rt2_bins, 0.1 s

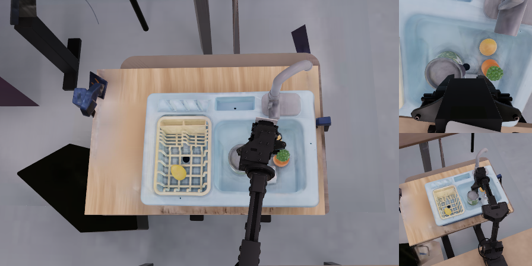R 309 -58 117, -2 -1 -100, 12 -99 0, 32. Camera 147 -4 959, 24 9 -97, -1 -100 -9

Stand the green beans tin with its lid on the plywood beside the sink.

0 127 128 126 129 129 128 104
